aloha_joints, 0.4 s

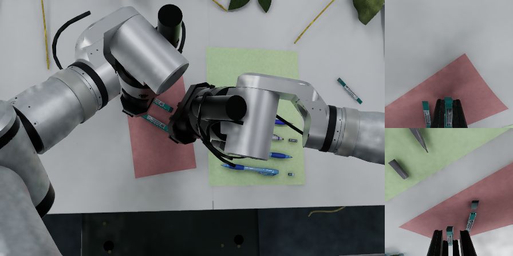R joints -58 -18 73 -78 -33 55 111, 291 71 45, 16 28 -95, -87 49 0, 22. L joints -52 35 -56 -74 53 67 -18, 328 134 29, -5 -9 -99, 88 -48 0, 9. Camera 142 201 860, 14 -19 -97, -1 -98 19
[-0.909, 0.606, -0.973, -1.283, 0.926, 1.171, -0.313, 0.10, -1.009, -0.314, 1.282, -1.364, -0.576, 0.958, 1.937, 0.25]

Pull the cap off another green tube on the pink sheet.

[-0.909, 0.605, -0.973, -1.283, 0.926, 1.171, -0.313, 0.00, -1.013, -0.283, 1.289, -1.284, -0.593, 0.913, 1.901, 0.26]
